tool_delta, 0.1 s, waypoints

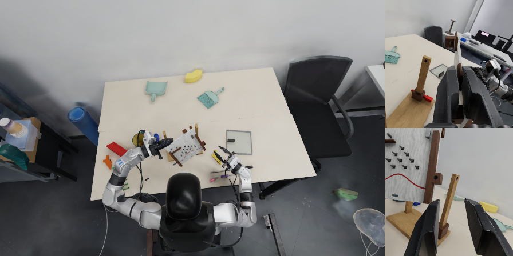R 103 930 389, -74 -24 63, 67 -25 70, 28. L -111 810 388, 89 3 46, 45 -30 -84, 5. Camera 1110, -2 88 48, 100 2 0

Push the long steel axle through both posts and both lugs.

R516546474499502499501 L501482509494489506495
